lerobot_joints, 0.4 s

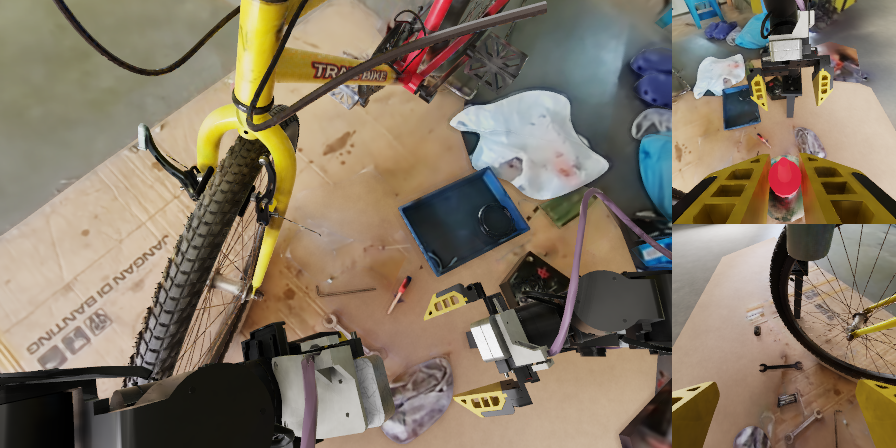R joints 79 40 31 -19 -17 -7, 8 -181 550, -11 89 -44, 99 12 -1, 94. L joints -88 100 105 -39 0 -1, 18 -42 675, 3 -83 -55, -100 -4 1, 19. Camera 38 1 1061, 30 -14 -94, -19 -98 9
{"right_j1.pos": 78.8, "right_j2.pos": 39.7, "right_j3.pos": 31.5, "right_j4.pos": -19.1, "right_j5.pos": -16.5, "right_j6.pos": -7.5, "right_grip.pos": 100, "left_j1.pos": -87.7, "left_j2.pos": 99.7, "left_j3.pos": 105.2, "left_j4.pos": -39.1, "left_j5.pos": 0.3, "left_j6.pos": -0.6, "left_grip.pos": 20}

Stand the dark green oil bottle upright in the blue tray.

{"right_j1.pos": 78.8, "right_j2.pos": 39.7, "right_j3.pos": 31.5, "right_j4.pos": -19.1, "right_j5.pos": -16.5, "right_j6.pos": -7.5, "right_grip.pos": 100, "left_j1.pos": -90.4, "left_j2.pos": 104.9, "left_j3.pos": 99.4, "left_j4.pos": -23.4, "left_j5.pos": -5.4, "left_j6.pos": -3.0, "left_grip.pos": 7}
